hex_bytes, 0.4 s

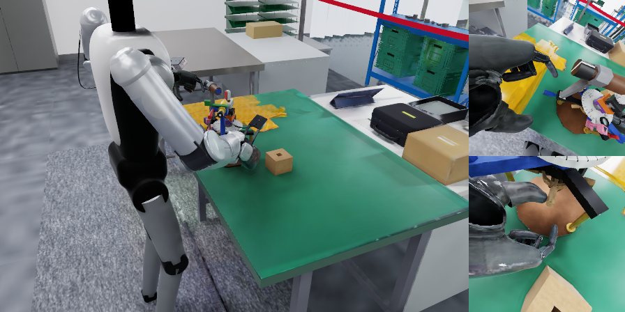R 37 713 1275, -43 37 82, 76 64 11, 46, tips 78 128 73, 41 140 146, 26 100 68, 2 107 72, -20 113 68. L -171 565 1472, 41 65 -64, -91 26 -32, 86, tips 65 -102 112, 2 -162 154, -8 -97 68, -29 -99 69, -49 -97 67. Camera 768, 0 51 86, 100 0 0

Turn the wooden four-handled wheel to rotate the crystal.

85584880078387C8598418008008008008008008008008008008008008008008007EE92AA6A8B98558350A4800800800800800800800800800800800800800800800
